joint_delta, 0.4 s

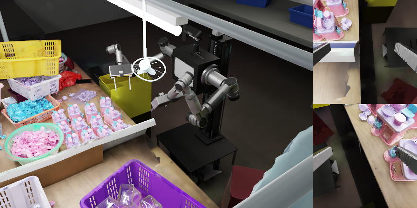R joints 155 -72 -89 -84 65 123 -36, 532 -222 166, 23 63 -74, 94 -34 0, 92. L joints -158 -79 102 -94 -80 126 25, 518 237 275, 0 -62 -79, -100 0 0, 92. Torso joints 444. Base. Camera 1279 1447 1278, -43 -70 -56, -85 52 0

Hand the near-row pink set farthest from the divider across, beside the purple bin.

B519494500
